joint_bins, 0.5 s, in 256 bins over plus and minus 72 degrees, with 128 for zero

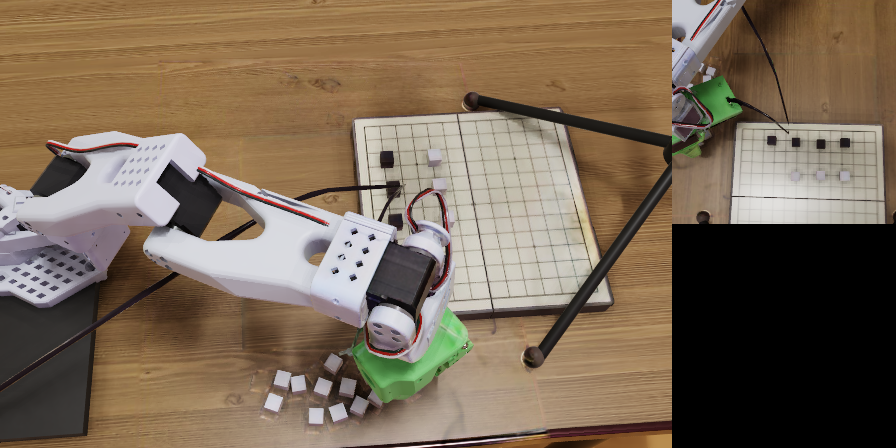R joints 29 52 -58 87 60, 262 -137 34, 12 -7 -99, -87 -49 -7, 22. Camera 190 -262 526, 4 45 -89, 100 -8 0

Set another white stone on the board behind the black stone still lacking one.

128 123 147 114 128 51
